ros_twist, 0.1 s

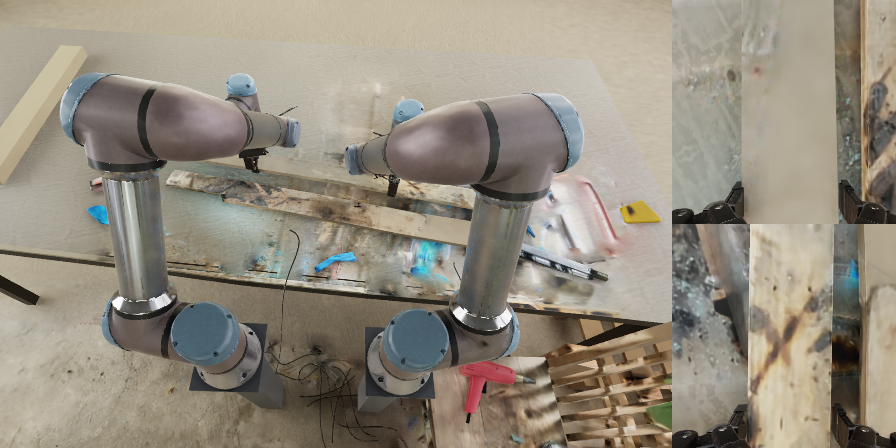R 547 -222 36, 0 -1 -100, -98 18 -1, 73. L 627 222 36, 0 0 -100, -98 18 0, 78. Camera -189 -41 976, 53 0 -85, 3 -100 2

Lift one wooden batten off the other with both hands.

right_twist: {linear: {x: 0.007, y: 0.002, z: -0.021}, angular: {x: 0.00, y: 0.00, z: 0.00}}
right_gripper: {position: 0.032}
left_twist: {linear: {x: 0.001, y: 0.001, z: -0.022}, angular: {x: 0.00, y: 0.00, z: 0.00}}
left_gripper: {position: 0.037}
